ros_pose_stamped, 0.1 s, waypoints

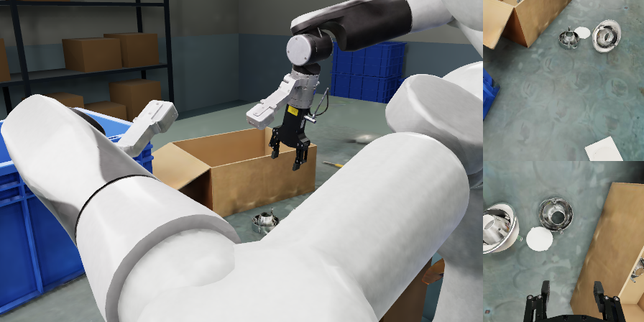R 452 -36 160, 24 -1 -97, 96 13 24, 55. L 335 355 133, 25 -57 -78, -92 -40 0, 69. Camera -195 628 479, 73 -60 -33, -63 -77 0
right_pose: {position: {x: 0.4525, y: -0.0359, z: 0.1604}, orientation: {x: 0.654, y: 0.747, z: 0.076, w: 0.096}}
right_gripper: {position: 0.0555}
left_pose: {position: {x: 0.3351, y: 0.3549, z: 0.1328}, orientation: {x: 0.790, y: -0.516, z: 0.277, w: 0.181}}
left_gripper: {position: 0.0686}

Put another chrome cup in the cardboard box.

right_pose: {position: {x: 0.3719, y: 0.0047, z: 0.1417}, orientation: {x: 0.618, y: 0.775, z: 0.015, w: 0.132}}
right_gripper: {position: 0.0562}
left_pose: {position: {x: 0.3388, y: 0.3584, z: 0.1377}, orientation: {x: 0.792, y: -0.506, z: 0.288, w: 0.183}}
left_gripper: {position: 0.0694}
